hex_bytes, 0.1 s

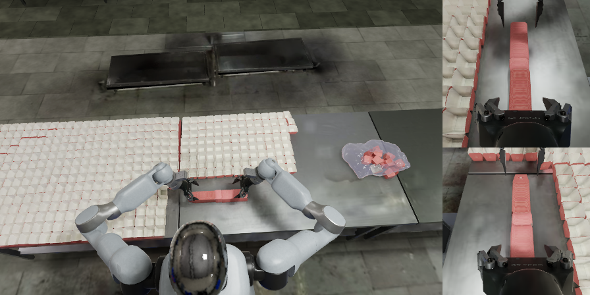R 73 1345 530, -53 85 -3, -6 0 100, 84. L -125 1346 520, 53 85 3, 5 0 -100, 85. Camera 1451, 0 86 52, 100 0 0

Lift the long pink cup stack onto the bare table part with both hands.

done
